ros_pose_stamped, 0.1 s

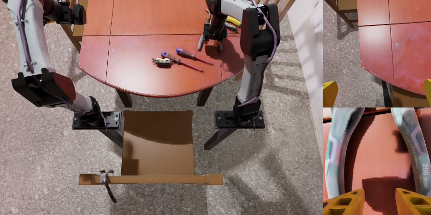R 379 -214 31, 3 1 -100, -11 -99 -1, 33. L 279 348 301, 46 -2 -89, -3 -100 0, 94. Camera -259 9 866, 34 2 -94, 0 -100 -2
right_pose: {position: {x: 0.3791, y: -0.2143, z: 0.0311}, orientation: {x: -0.998, y: 0.058, z: -0.013, w: 0.004}}
right_gripper: {position: 0.0330}
left_pose: {position: {x: 0.2788, y: 0.3485, z: 0.3007}, orientation: {x: 0.971, y: -0.017, z: 0.237, w: 0.004}}
left_gripper: {position: 0.0944}

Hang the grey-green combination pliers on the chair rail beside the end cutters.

right_pose: {position: {x: 0.3823, y: -0.2444, z: 0.0541}, orientation: {x: -0.999, y: -0.019, z: -0.044, w: 0.004}}
right_gripper: {position: 0.0454}
left_pose: {position: {x: 0.2787, y: 0.3484, z: 0.3007}, orientation: {x: 0.971, y: -0.017, z: 0.237, w: 0.004}}
